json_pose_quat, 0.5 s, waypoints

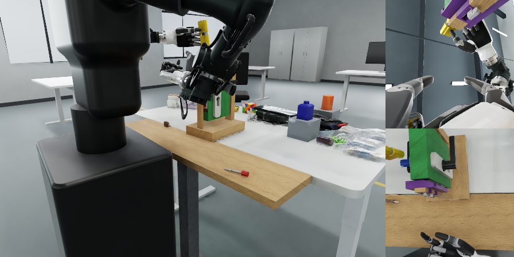R 257 -26 326, 49 53 69, -12 83 -55, 45, tips -3 103 205, -4 168 213, -13 120 143, -34 125 145, -52 130 146. L 413 69 430, 17 -98 12, 98 19 9, 10, tips 11 121 204, 12 152 207, 20 120 144, 41 126 145, 59 131 145. Camera -231 -769 348, 55 78 -30, 81 -58 -1
{"right": {"position": [0.257, -0.026, 0.326], "rotation": [0.919, -0.294, 0.261, -0.018], "gripper": 0.045, "thumb": [-0.003, 0.103, 0.205], "index": [-0.004, 0.168, 0.213], "middle": [-0.013, 0.120, 0.143], "ring": [-0.034, 0.125, 0.145], "little": [-0.052, 0.130, 0.146]}, "left": {"position": [0.413, 0.069, 0.430], "rotation": [0.596, 0.449, 0.487, -0.453], "gripper": 0.010, "thumb": [0.011, 0.121, 0.204], "index": [0.012, 0.152, 0.207], "middle": [0.020, 0.120, 0.144], "ring": [0.041, 0.126, 0.145], "little": [0.059, 0.131, 0.145]}}

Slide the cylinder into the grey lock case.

{"right": {"position": [0.257, -0.026, 0.327], "rotation": [0.920, -0.293, 0.259, -0.019], "gripper": 0.051, "thumb": [-0.003, 0.104, 0.205], "index": [-0.004, 0.167, 0.213]}, "left": {"position": [0.299, 0.025, 0.419], "rotation": [0.626, 0.458, 0.325, -0.541], "gripper": 0.000, "index": [0.012, 0.151, 0.207]}}
